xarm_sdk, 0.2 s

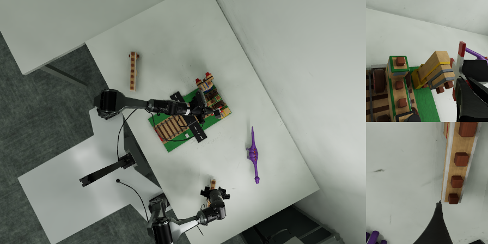R 298 -345 98, 12 15 -98, -80 60 0, 55. L 465 20 197, 75 -42 -51, -23 -89 40, 4. Camera 294 -5 1331, 2 4 -100, 88 -47 0
right.set_servo_cartesian([298.0, -345.0, 98.2, -179.9, 11.0, -127.1])
right.set_gripper_position(469)
left.set_servo_cartesian([465.1, 20.3, 196.5, 141.8, -49.2, 16.4])
left.set_gripper_position(33)

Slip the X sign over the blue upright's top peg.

right.set_servo_cartesian([297.1, -348.9, 93.3, -180.1, 10.2, -127.7])
right.set_gripper_position(473)
left.set_servo_cartesian([477.2, 58.1, 206.1, 152.8, -49.1, 12.0])
left.set_gripper_position(2)
